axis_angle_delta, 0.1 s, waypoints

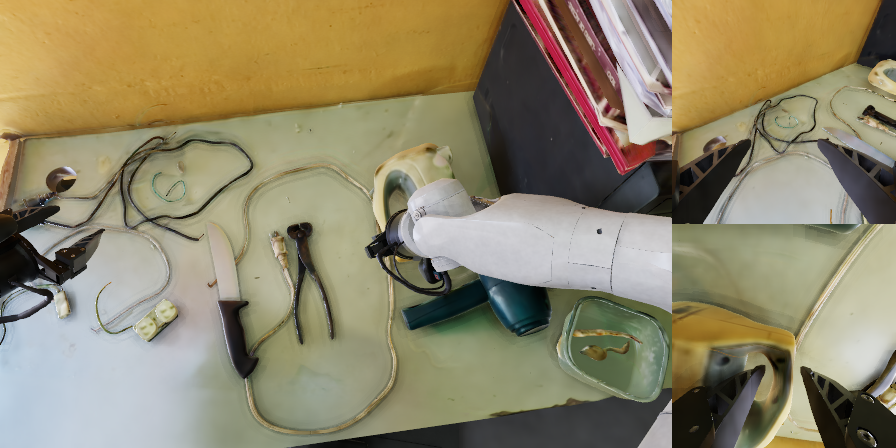R 434 -94 41, 30 17 -94, -51 86 -1, 45. L 360 409 150, 78 -30 -55, -37 -93 -3, 82. Camera 112 -20 799, 40 4 -91, 9 -100 0

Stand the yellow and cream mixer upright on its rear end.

right position: -0.7 -0.5 2.6; rotation: -0.07 0.78 -0.62 0.3; gripper: 4.6
